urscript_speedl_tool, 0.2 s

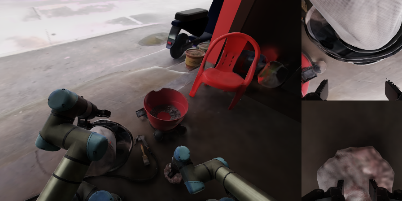R 164 941 254, 1 100 0, -71 0 -70, 41. L -274 572 435, 3 88 47, -100 1 3, 88. Camera 989, 1 72 70, 100 -1 0

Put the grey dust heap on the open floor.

speedl(in_tool([0.000, 0.000, 0.077, 0.00, 0.00, 0.00]), a=5) # right
rq_move(252) # right
speedl(in_tool([0.000, 0.000, 0.000, 0.00, 0.00, 0.00]), a=5) # left
rq_move(0) # left
